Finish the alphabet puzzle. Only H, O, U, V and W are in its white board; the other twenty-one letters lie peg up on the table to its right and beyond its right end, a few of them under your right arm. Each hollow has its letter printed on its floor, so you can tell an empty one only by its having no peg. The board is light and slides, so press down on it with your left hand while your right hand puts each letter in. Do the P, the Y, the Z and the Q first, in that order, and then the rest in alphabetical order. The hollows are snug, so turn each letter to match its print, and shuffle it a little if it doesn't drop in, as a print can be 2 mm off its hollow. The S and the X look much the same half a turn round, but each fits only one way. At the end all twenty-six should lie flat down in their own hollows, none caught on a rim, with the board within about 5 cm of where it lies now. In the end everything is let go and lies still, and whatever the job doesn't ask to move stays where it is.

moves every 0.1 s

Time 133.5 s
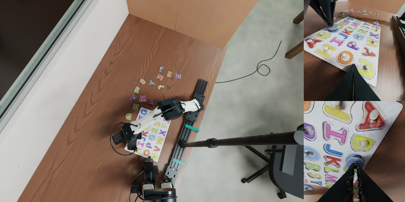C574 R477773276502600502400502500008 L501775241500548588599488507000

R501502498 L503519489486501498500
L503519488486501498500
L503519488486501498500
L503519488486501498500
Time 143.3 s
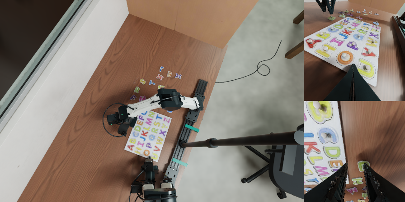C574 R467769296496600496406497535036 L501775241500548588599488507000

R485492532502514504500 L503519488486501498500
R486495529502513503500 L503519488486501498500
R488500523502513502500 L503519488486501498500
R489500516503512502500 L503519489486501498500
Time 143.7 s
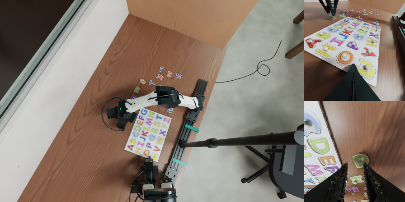C574 R467773304499600497411501545036 L501775241500548588599488507000

R488498511503511503500 L502519489486501498500
R487496510503511504500 L503519489486501498500
R487494511503510504500 L503519488486501498500
R489493511503508504500 L503519488486501498500
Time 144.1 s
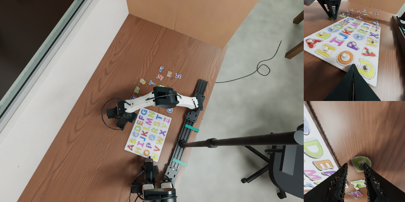C574 R467777304502600498414503551036 L501775241500548588599488507000

R488491509503506504500 L503519488486501498500
R489492508503505504500 L503519489486501498500
R490495509503504503500 L503519489486501498500
R492496509503504503500 L503519489486501498500
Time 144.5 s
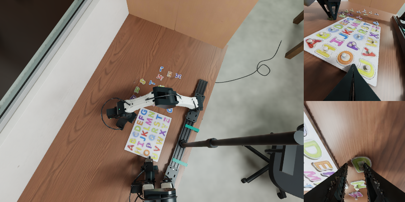C574 R467778305502600498414503552036 L501775241500548588599488507000

R492495509503504503500 L503519488486501498500
R492495509503504503500 L503519488486501498500
R492495509503504503500 L503519488486501498500
R492495509503504503500 L503519489486501498500
R492495509503504503500 L502519489486501498500
R492495508502503502500 L503519489486501498500
R494496506502502502500 L503519488486501498500
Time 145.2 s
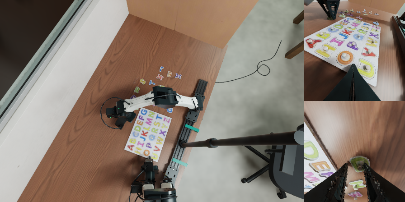C574 R465778306501600498416502554036 L501775241500548588599488507000

R497496504 L503519488486501498500
R499496501 L503519488486501498500
R499496499 L503519489486501498500
R499496498 L503519489486501498500
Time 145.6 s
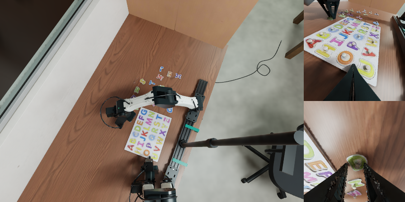C574 R465778307500600500416500555036 L501775241500548588599488507000

R499496498 L503519489486501498500
R499496498 L503519488486501498500
R499496498 L503519488486501498500
R499496498 L503519488486501498500
R499496498 L503519489486501498500
R499496498 L502519489486501498500
R499497498 L503519489486501498500
R499497499 L503519488486501498500
R499497499 L503519488486501498500
R499497500 L503519488486501498500
R499497500 L503519489486501498500
R499497500 L502519489486501498500
R499497500 L503519489486501498500
R499497500 L503519488486501498500
R500497500 L503519488486501498500
R500498500 L503519488486501498500
R500498500500500500464 L502519489486501498500
R500499500500500500464 L503519489486501498500
R499498500500500501487 L503519488486501498500
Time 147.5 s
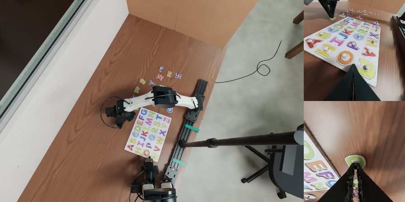C574 R465777307500600500416500555008 L501775241500548588599488507000

R499498500500500501493 L503519488486501498500
R496479499499503505493 L503519489486501498500
R491460498499507510493 L502519489486501498500
R493456495498514511493 L503519488486501498500
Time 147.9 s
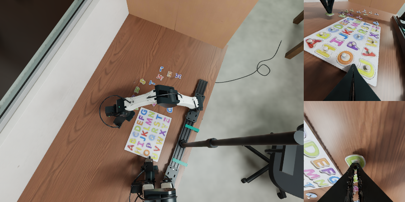C574 R462770307493600499418495557008 L501775241500548588599488507000

R498463492497520508493 L503519488486501498500
R505481490496525503493 L503519488486501498500
R511494487496527499493 L503519489486501498500
R515501485496528497493 L503519489486501498500
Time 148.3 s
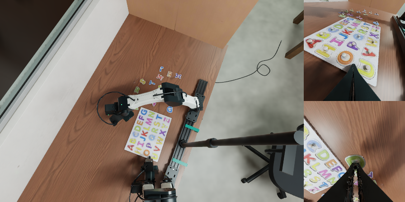C574 R461760305484599498434491575008 L501775241500548588599488507000

R516503485496528496493 L503519489486501498500
R516505486495529495493 L503519488486501498500
R517506487495529495493 L503519488486501498500
R518508486496529494493 L503519488486501498500
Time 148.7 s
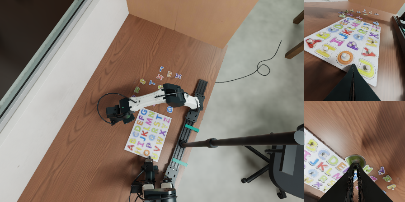C574 R464759301485599499456495590008 L501775241500548588599488507000

R518509485496529494493 L503519489486501498500
R517510485496529495493 L503519489486501498500
R518510486496529495493 L503519489486501498500
R516509486496529495493 L503519488486501498500
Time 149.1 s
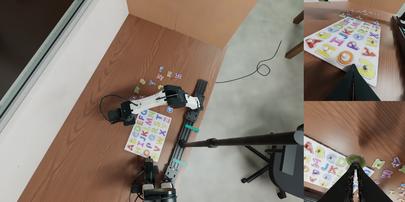C574 R468760297488599499482499598008 L501775241500548588599488507000

R514509485496529496493 L503519488486501498500
R515509485496529496493 L503519488486501498500
R515510484496529496493 L503519489486501498500
R514510484496529496493 L502519489486501498500
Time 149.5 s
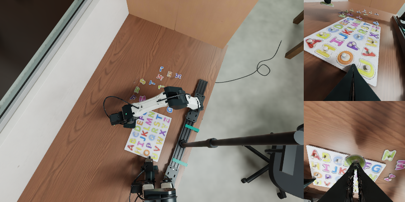C574 R471761293490600500510501600008 L501775241500548588599488507000

R514511484496529496493 L503519489486501498500
R515513485496529496493 L503519488486501498500
R515514485496529496493 L503519488486501498500
R516518485497529495493 L503519488486501498500
